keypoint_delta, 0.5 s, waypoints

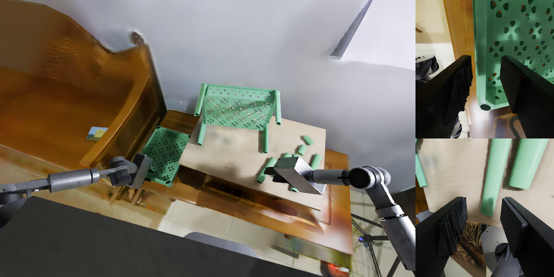R 229 697 298, -45 81 38, 73 58 -37, 39. L -306 905 386, 9 97 23, 32 -25 91, 32. Base. Head 14 57. Camera 1003, -2 83 55, 100 2 0

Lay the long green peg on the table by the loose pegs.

R525442479498498500505502497 L497456488503497511496503489 B500500500 E500499
